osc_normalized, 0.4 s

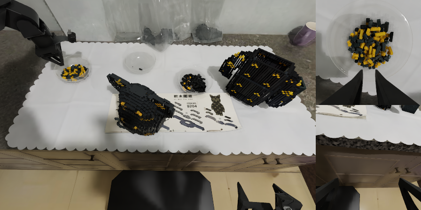R 219 -285 -1, 85 -12 -52, -3 -98 17, 99. L 654 429 90, 4 0 -100, -92 -39 -3, 20. Base. Camera 218 26 502, 50 0 -87, 2 -100 1

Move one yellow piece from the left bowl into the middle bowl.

[0.000, 0.000, 0.000, 0.000, 0.000, 0.000, -0.98, 0.006, -0.020, -0.166, -0.007, 0.017, -0.008, 0.60, 0.000, 0.000, 0.000]
